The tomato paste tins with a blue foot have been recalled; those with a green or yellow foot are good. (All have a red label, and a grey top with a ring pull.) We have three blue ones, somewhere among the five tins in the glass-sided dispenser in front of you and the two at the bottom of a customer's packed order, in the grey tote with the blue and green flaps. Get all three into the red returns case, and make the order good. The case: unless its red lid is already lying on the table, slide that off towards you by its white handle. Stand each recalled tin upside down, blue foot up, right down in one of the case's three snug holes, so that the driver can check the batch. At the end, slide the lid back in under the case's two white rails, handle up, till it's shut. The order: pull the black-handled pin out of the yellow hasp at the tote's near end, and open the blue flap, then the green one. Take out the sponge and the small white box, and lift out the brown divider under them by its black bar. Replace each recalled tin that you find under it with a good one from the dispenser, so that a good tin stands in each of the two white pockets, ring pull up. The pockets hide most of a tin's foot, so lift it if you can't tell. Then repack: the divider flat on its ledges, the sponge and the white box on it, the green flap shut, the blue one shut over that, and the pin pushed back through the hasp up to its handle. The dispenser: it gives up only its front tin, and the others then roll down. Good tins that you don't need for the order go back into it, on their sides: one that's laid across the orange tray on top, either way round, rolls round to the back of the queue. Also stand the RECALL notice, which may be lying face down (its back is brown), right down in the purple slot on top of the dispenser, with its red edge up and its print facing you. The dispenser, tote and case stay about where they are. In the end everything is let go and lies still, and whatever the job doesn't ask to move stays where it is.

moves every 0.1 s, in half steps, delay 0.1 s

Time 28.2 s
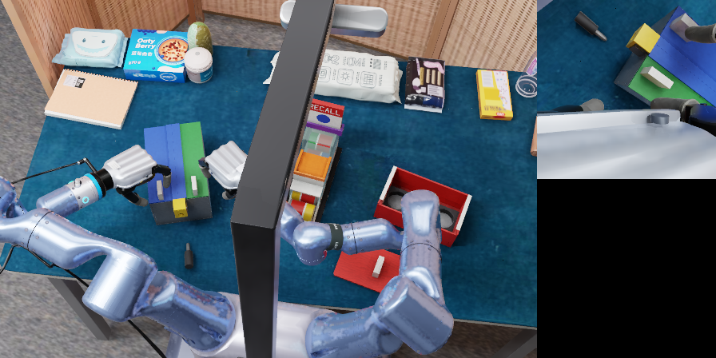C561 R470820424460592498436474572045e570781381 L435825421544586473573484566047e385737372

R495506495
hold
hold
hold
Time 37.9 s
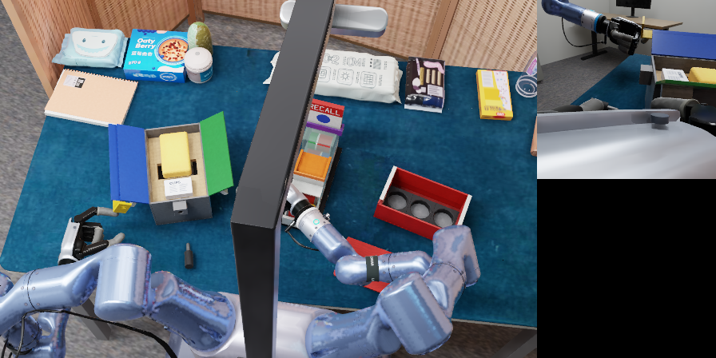C561 R485833419404514476475494597046e587789366 L415832404591481538464513592048e381768341

R513502490
R509500493
R506500497
hold
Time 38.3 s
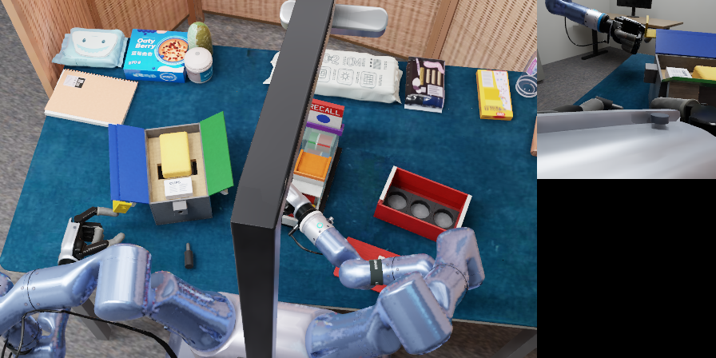C561 R487833417404514476475494597046e589789365 L415832404591481538464513592048e381768341

hold
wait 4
R518498498511494489532 L490500501504506514532
R536496496521490477532 L480498500510510529532
R542494495527488471518 L474496503512514535518
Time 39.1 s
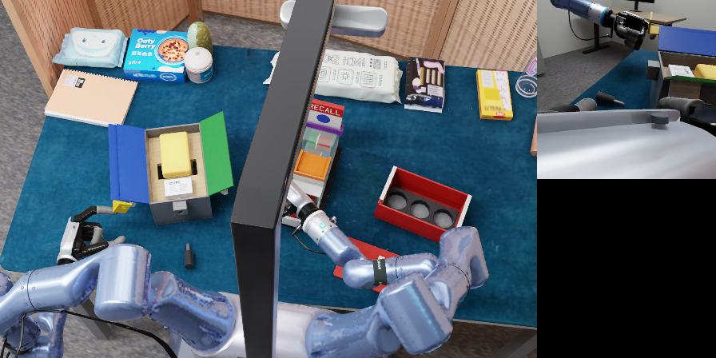C561 R490833417405521475472490596067e591786365 L414832404593486535466509594068e381767341

R539494493525486473505 L474494505512514535505
R539494493525486473500 L473494507513514537500
R539496493527488471500 L474494505512514535500
R537492493525486473500 L474494505512514535500
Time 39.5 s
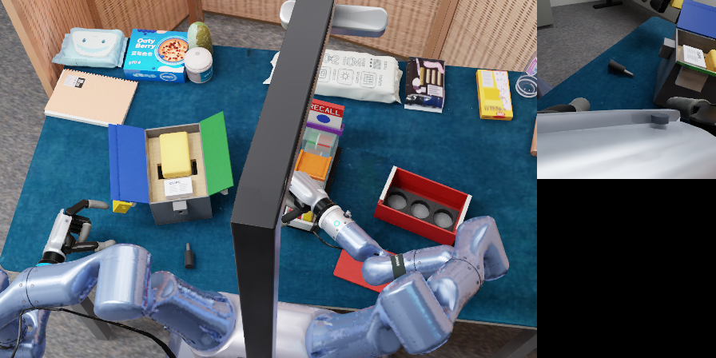C561 R499832416415545473461480590075e597778366 L409831404596508525475494597076e380765342

R539492493525486473500 L474494505513514537500
R539494493525486473500 L475494507513514537500
R539494491525486473500 L474494505512514535500
R540494495527488473500 L474492505512514535500
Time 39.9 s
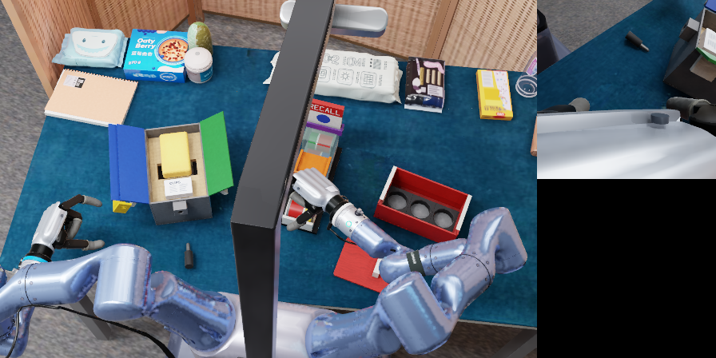C561 R507831414428565475448474581075e602769366 L404831405594530517488481597076e380762343

R537494493525488473500 L477492507512514535500
R539494493525486473500 L481490512512516533500
R542494495525486473500 L486486516512518533500
R539494493525486473500 L495480525514520533500
